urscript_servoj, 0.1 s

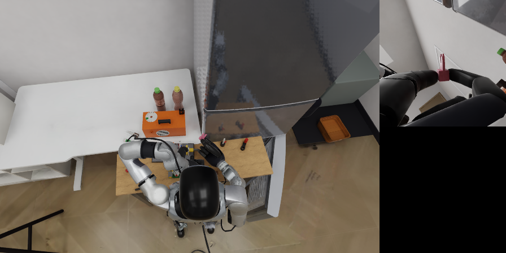R joints 22 -9 -4 -21 61 41 13, 302 -38 198, 47 54 69, 76 14 -63, 13, tips -19 107 184, -18 134 192, -18 101 111, -38 101 107, -57 105 101. L joints -97 55 -54 -40 33 -71 -33, 217 24 220, 82 4 -57, -49 -46 -74, 34, tips 10 97 191, 12 147 196, 12 102 112, 31 108 109, 50 113 101. Camera -112 24 1120, 46 -1 -89, -3 -100 -1
servoj([0.3757, -0.1510, -0.0729, -0.3679, 1.0693, 0.7125, 0.2284]) # right
rq_move(222) # right
set_thumb([-0.019, 0.107, 0.184]) # right
set_index([-0.018, 0.134, 0.192]) # right
set_middle([-0.018, 0.101, 0.111]) # right
set_ring([-0.038, 0.101, 0.107]) # right
set_little([-0.057, 0.105, 0.101]) # right
servoj([-1.6845, 0.9586, -0.9430, -0.7020, 0.5774, -1.2435, -0.5803]) # left
rq_move(170) # left
set_thumb([0.010, 0.097, 0.191]) # left
set_index([0.012, 0.147, 0.196]) # left
set_middle([0.012, 0.102, 0.112]) # left
set_ring([0.031, 0.108, 0.109]) # left
set_little([0.050, 0.113, 0.101]) # left

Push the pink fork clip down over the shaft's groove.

servoj([0.4109, -0.1277, -0.0577, -0.3401, 1.2274, 0.8532, 0.2091]) # right
rq_move(255) # right
set_thumb([-0.019, 0.106, 0.185]) # right
rq_move(153) # left
set_index([0.012, 0.146, 0.196]) # left
